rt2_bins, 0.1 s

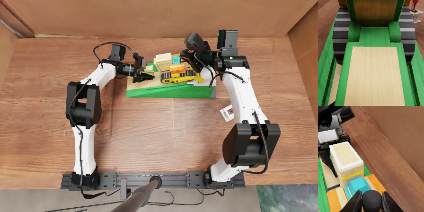R 476 -135 242, 50 70 -51, 85 -50 15, 18. L 481 -5 85, -4 -96 -27, -100 4 1, 32. Camera 53 -33 850, 33 0 -95, -1 -100 0

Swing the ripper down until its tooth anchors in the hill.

0 128 131 127 128 128 128 255 126 128 129 129 128 127 169
